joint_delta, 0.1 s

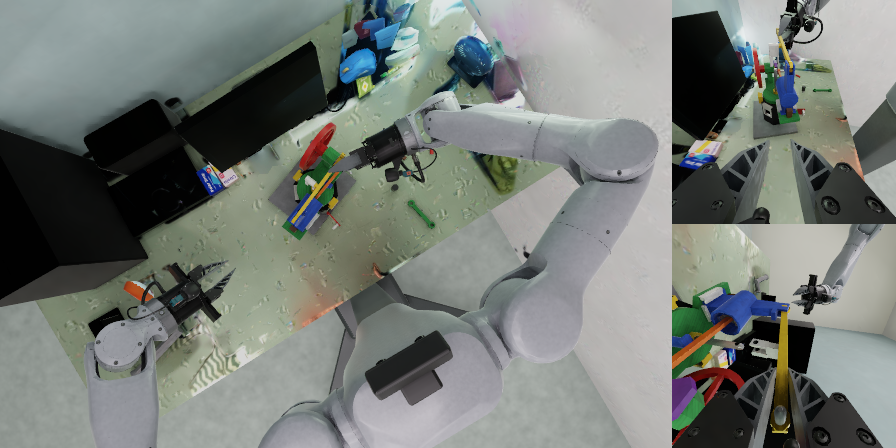R joints 3 -26 -38 -99 -42 -34 -41, 381 -70 273, 12 98 -14, -7 15 99, 11. L joints 11 6 9 -108 -54 -2 -59, 313 232 248, 17 -80 -58, -98 -21 1, 22. Camera 247 5 1154, 4 -2 -100, -50 -87 0

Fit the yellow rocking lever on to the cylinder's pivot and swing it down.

R487492498515497499480489 L500500500500500500500501
